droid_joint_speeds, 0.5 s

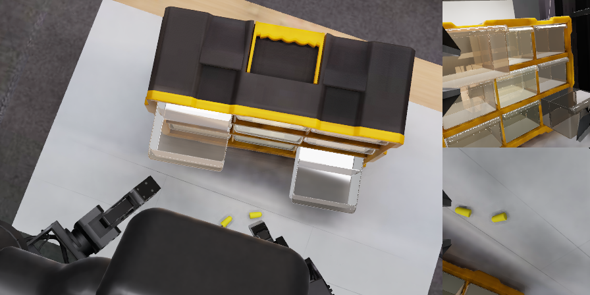R joints 24 -41 50 -121 83 16 36, 161 -61 96, 41 39 -83, 60 57 56, 33. L joints 67 39 -14 -131 -92 13 20, 162 138 251, 85 -47 -23, -15 21 -97, 33. Camera 110 -4 1248, 15 5 -99, 33 -94 0

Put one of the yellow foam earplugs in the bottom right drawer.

[-0.46, 0.33, 0.07, 0.16, -0.26, -0.27, 0.98, 0.70, 0.21, 0.29, 0.32, -0.30, 0.48, -0.09, -0.74, 0.70]
